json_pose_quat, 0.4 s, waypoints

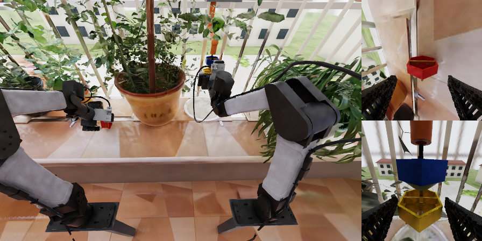R 532 -178 266, 99 0 10, 0 -100 0, 87. L 392 376 91, 51 1 -86, -86 -1 -51, 94. Camera -89 -15 568, 70 -2 -72, -2 -100 1
{"right": {"position": [0.532, -0.178, 0.266], "rotation": [0.001, -0.670, -0.001, -0.742], "gripper": 0.087}, "left": {"position": [0.392, 0.376, 0.091], "rotation": [0.192, -0.687, 0.676, -0.186], "gripper": 0.094}}

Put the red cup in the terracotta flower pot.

{"right": {"position": [0.498, -0.182, 0.277], "rotation": [-0.010, -0.658, 0.013, -0.752], "gripper": 0.088}, "left": {"position": [0.418, 0.375, 0.046], "rotation": [0.197, -0.688, 0.673, -0.186]}}
